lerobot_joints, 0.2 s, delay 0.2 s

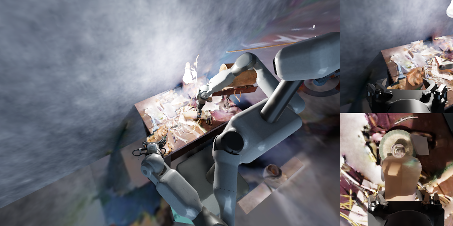R joints 38 81 -118 82 -68 35 4, 455 -38 29, -1 8 -100, -87 48 4, 72. L joints 135 -49 -112 -121 -52 34 50, 291 454 354, 74 -32 -59, -38 -92 3, 89. Camera -119 583 1192, 51 -29 -81, -50 -87 0
{"right_j1.pos": 37.9, "right_j2.pos": 81.1, "right_j3.pos": -117.9, "right_j4.pos": 82.3, "right_j5.pos": -67.6, "right_j6.pos": 35.0, "right_j7.pos": 3.5, "right_grip.pos": 80, "left_j1.pos": 134.7, "left_j2.pos": -48.7, "left_j3.pos": -111.6, "left_j4.pos": -121.5, "left_j5.pos": -51.7, "left_j6.pos": 34.2, "left_j7.pos": 50.0, "left_grip.pos": 100}

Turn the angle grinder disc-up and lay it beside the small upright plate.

{"right_j1.pos": 39.9, "right_j2.pos": 79.8, "right_j3.pos": -117.0, "right_j4.pos": 85.9, "right_j5.pos": -64.0, "right_j6.pos": 36.3, "right_j7.pos": -0.7, "right_grip.pos": 34, "left_j1.pos": 134.7, "left_j2.pos": -48.7, "left_j3.pos": -111.6, "left_j4.pos": -121.5, "left_j5.pos": -51.7, "left_j6.pos": 34.2, "left_j7.pos": 50.0, "left_grip.pos": 100}
